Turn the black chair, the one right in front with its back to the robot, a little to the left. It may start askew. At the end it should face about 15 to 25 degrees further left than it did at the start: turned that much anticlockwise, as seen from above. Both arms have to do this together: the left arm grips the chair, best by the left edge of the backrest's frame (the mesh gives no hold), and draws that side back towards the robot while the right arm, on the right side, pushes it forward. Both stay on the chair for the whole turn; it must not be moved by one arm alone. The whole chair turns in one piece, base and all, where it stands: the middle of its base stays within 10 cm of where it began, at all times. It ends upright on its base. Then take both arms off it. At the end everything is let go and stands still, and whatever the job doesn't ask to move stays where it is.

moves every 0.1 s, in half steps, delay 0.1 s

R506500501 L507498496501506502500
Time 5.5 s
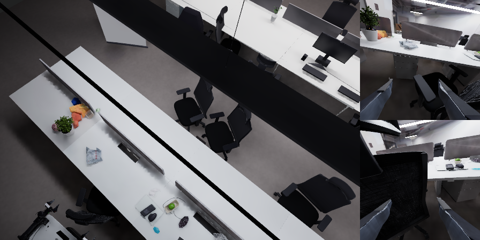C563 R256999257551511585585510448088 L127999346559506580580486442088

R511498502500502500500 L512498489501514502500
R522492504499504498500 L531492474505532504500
R532486508499506496500 L546488462506546506500
R544480509500510493500 L564480448512562504500
R553474510503512491500 L571474440516570502500
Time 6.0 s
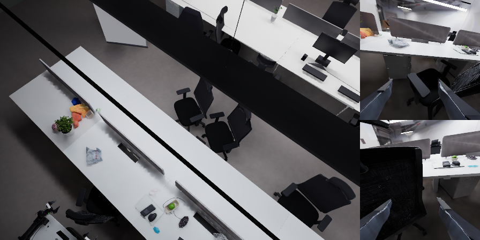C563 R261999257555516582582509443088 L133999342574508566567488427088

R558474511502512489500 L573472434519574499500
R561474512504514488500 L570472431522574497500
R564474512503514486500 L566476429525574498500
R570474511503516486500 L563478429525574498500
R579476510503518486500 L562482431524574496500
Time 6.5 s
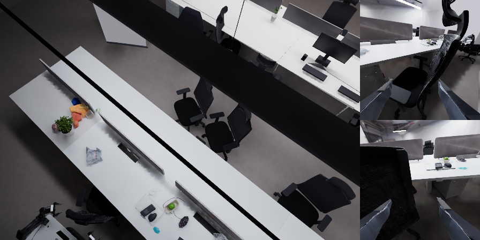C563 R275999259564517575576504435088 L150999326599505516516496401088

R584478511503520486500 L562488434522572497500
R580476511500520486500 L556486440521566495500
R574474510501518487500 L551486447518560495500
R553480508501514490500 L535488462512542497483
R534484504500508493500 L521492474509528499483
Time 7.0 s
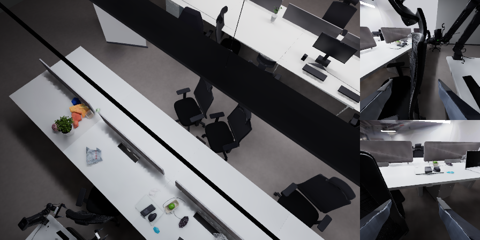C563 R293999261575514565565499424088 L164999312594506465465508407085

R516486502501504494500 L507496486504514499488
R506490501 L502500492500508500500
R503492501 L499500496
R503492501 L498498497
R503492501 L498496497
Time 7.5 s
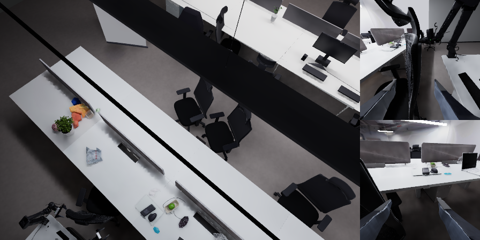C563 R296999261577513562563497423088 L166999310590506458457509410072

R501490502 L498498497
R500490500 L499496498
R500490500 L499496498
R501490502 L499496498
R501492502 L498498497
R501492502 L498498497
R500494500
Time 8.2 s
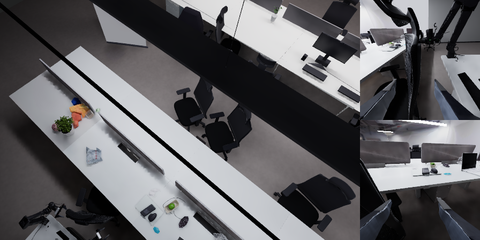C563 R296999261577513562563497423088 L166999310590506457457509410072

R501492502
R501492502
R500494500
R500494500
R501492502
R501492502
R500494500
R500494500
R500494500
R501494502
R501492502
R500492500
R500492500
R500492500
R501492512 L513502494
R502492521 L525502488
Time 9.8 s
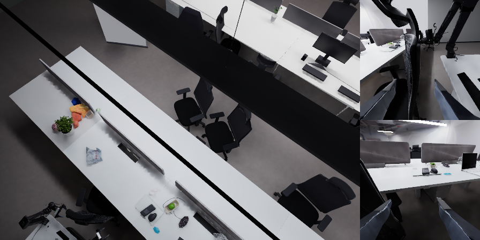C563 R296999261577513562563497423088 L166999309590506456456510411072

R503494534 L545504481
R506492544 L560506479
R507490546 L566504477
R509488542 L568500479502494499500
R508490533 L553498486501494497500
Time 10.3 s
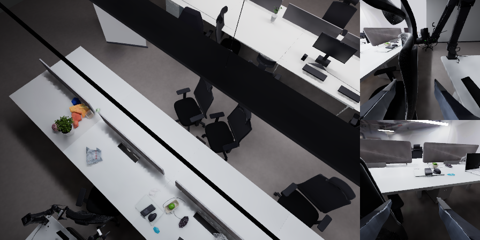C563 R297999270577514563564496423088 L177999303589507455454509412072

R505490525 L540498492501494497500
R503490515 L524496496501496497487
R501490509 L514496500502496499487
R498490508 L508496502502496499460
R498490508 L505498504500496500460
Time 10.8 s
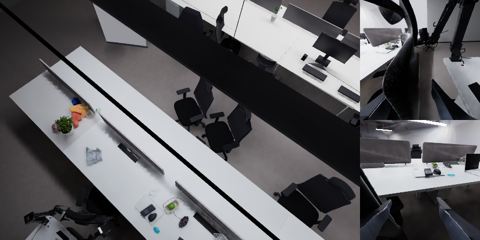C563 R298999273578514561562496421088 L183999300589507456455510411056

R497490507 L504500502500498500460
R497490507 L502500503500498500469
R497490507 L501500497500500500481
R496490508 L501500497500500500482
R496490508 L501500497498500501482
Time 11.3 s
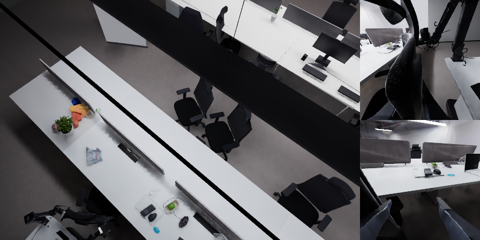C563 R298999273578514561562496421088 L184999301590507457457511411019

R497490507
R497490507
R497490507
R496490508
R496490508
R497490507
R497490507
R496490508
R496490508
R497490507
R497490507
R497490507
R496490508
R496490508
R496490508
R497490507
R497490507
R497490507
R497490507
R497490507
R497490507
R497490507
R497490507
R497490507
R497492507
R491492518503492501500 L495498479499508498490
R484492530503486501500 L491498458497518499490
R480490542504480499500 L490498439497524499490
R475486556506472498500 L488498421497532499490
R477486559506468498500 L491498415497532499490
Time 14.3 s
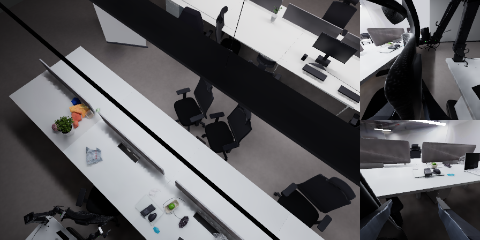C563 R299999274579514560561497421086 L185999301591507460459511409019

R478482563505464497500 L493498411496532498490
R481482568505460497500 L497494410496532498490
R482484570505458497500 L499490409496532498490
R481484573505456497500 L503490408496532498490
R479480572505454497500 L503488408498532497490
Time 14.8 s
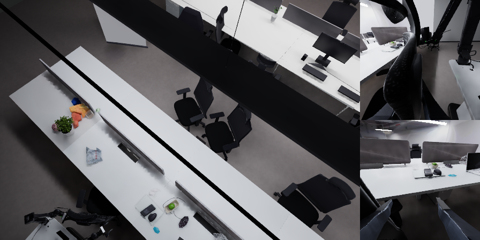C563 R305999276578514561562497422085 L189999297593508465465510407019

R477480573505454497500 L505488407498530497490
R475482574505454497500 L508484408498530494490
R475482574505454497500 L511480408498530494490
R474484576505454497500 L511476408498532494490
R470484578505454497500 L511474408498532494490
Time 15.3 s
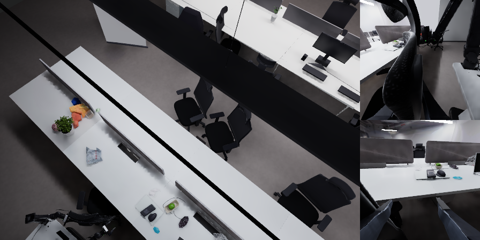C563 R312999280573514567568497426085 L195999293595510472471510405019

R470484578505454497500 L513470409499530491490
R467486580505452497500 L515472408499530491490
R465482581506452498500 L516468410499530488490
R463482581504452499500 L518470408499530488490
R461484582503452498500 L519472410499530488490
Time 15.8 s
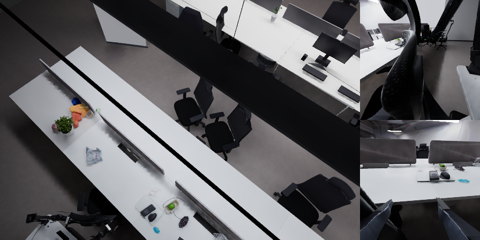C563 R318999284569514571572497431085 L200999289597512478477509403020

R459486583505452497500 L519472410499528488490
R458486584505452497500 L519468410499528488490
R455486583505450497500 L522468411499528488490
R452486586503450498500 L523466409499530488490
R450486587504450499500 L525462411499528488490
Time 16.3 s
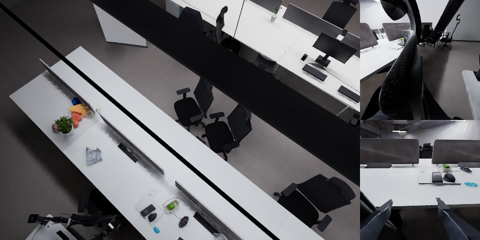C563 R325999289564514576577497436084 L207999287598512485484510402019

R448488588504450499500 L525458411500528486490
R445488587505450497500 L523460412500528486490
R442488585503452498500 L521458413500530486490
R437490581504454499500 L518458416500532486490
R430490576504456499500 L510462418500534486490
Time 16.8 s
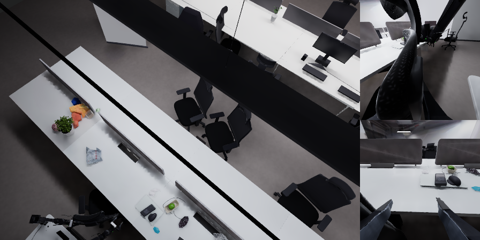C563 R330999293559514579580498441084 L212999285599513491489510401019

R429490577504454499500 L510462418499532484490
R430488579503454498500 L512458417499532484490
R430488579503454498500 L516454417499532484490
R425490575503456498500 L510454418500534486490
R424490573504456499500 L509458420499534484490
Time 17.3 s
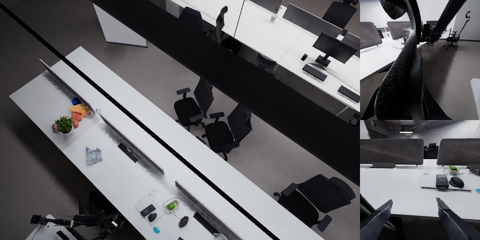C563 R333999296557514581582498443084 L215999284599513493492510401019

R422490574504456499500 L509458420499532484490
R421492572503456501500 L507456421500534483490
R420492571502458499500 L504454420499534484490
R419492569502458499500 L502450421499536484490
R419492569503458501500 L502452421499536484490
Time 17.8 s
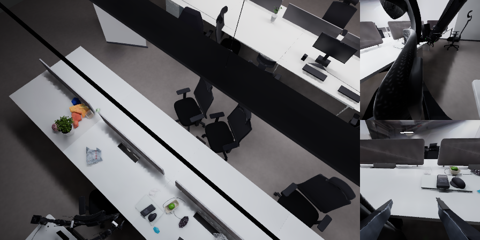C563 R334999296556514582583498444084 L216999283599514494493510401018

R500500500500500500500 L500500500500500500490
hold
R494500506 L501496494
R493500507 L501496494
R493498507 L501496494
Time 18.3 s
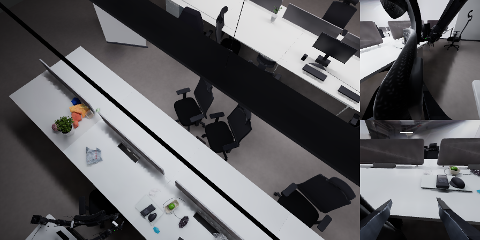C563 R334999296556514582583498444086 L216999283599514495493510401018

R493498507 L501496494
R493500507 L501496494
R493500507 L501496494
R493500507 L501496494
R493500507 L501496494
R493500507 L501496494
R493498507 L501496494
R493500504 L499496496502502499540
R494500502 L497494495502502499540
R496498491 L494494499503502498540
R495498479 L492496510508500497540
R497500463 L479494512509500499531
R506502448 L467488512511500498518
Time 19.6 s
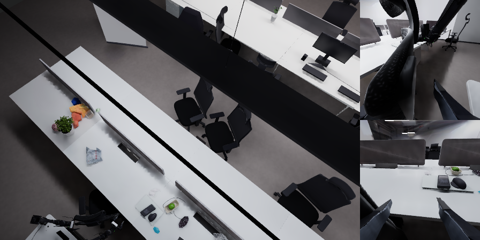C563 R332999296554513583584498446087 L215999281599514493492506400076

R512504436 L441484513511500498506
R514502431498506501500 L420488513509500499500
R511502437 L414486515511500498500
R510502443 L415486516511498498500
R508504454 L437492514510498501500
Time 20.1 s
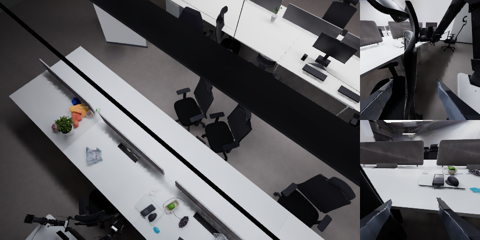C563 R333999283553513584584499446087 L198999282599512492491505401086

R506504462 L456496513510498501500
R507504474 L479504512511498502500
R506506484 L492504510511498502500
R505506487 L499504510510498501500
R505506487 L499502510512498499500
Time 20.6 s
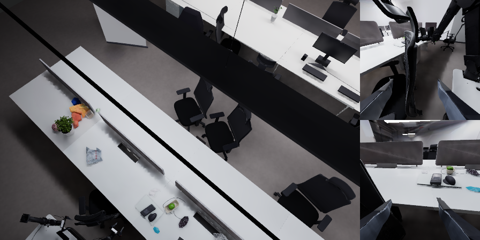C563 R334999279553513584585499447087 L190999282599513492491505401086

R507506488 L502500511511498498500
R507506488 L502500511511498498500
R507506488 L502498511511498498500
R507506488 L499498510511498498500
R507506488 L499500510512498499500
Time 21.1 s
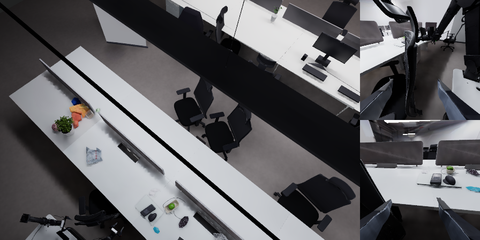C563 R334999279553513584585498447087 L190999282599513492491505401086

R507506488 L502498511512498499500
R504504492 L502500511512498499500
R504502495 L502500511511498498500
R502504496 L502498511511498498500
R502502496 L502498511511498498500
